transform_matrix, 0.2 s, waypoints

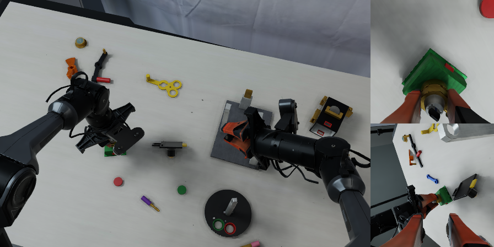R 399 -51 172, 24 84 -48, -34 -39 -86, 25. L 363 237 50, 1 0 -100, -84 54 -1, 25. Camera 68 -32 895, 41 10 -91, 25 -97 0
right matrix: 0.910 -0.337 0.242 0.399 -0.370 -0.393 0.842 -0.051 -0.189 -0.856 -0.482 0.172; gripper: 0.025
left matrix: -0.535 -0.845 0.007 0.363 -0.845 0.535 -0.003 0.237 -0.001 -0.008 -1.000 0.050; gripper: 0.025

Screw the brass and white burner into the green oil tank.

right matrix: 0.910 -0.339 0.239 0.398 -0.369 -0.398 0.840 -0.050 -0.190 -0.852 -0.487 0.173; gripper: 0.029
left matrix: -0.535 -0.845 0.005 0.362 -0.845 0.535 -0.003 0.236 0.000 -0.006 -1.000 0.050; gripper: 0.000
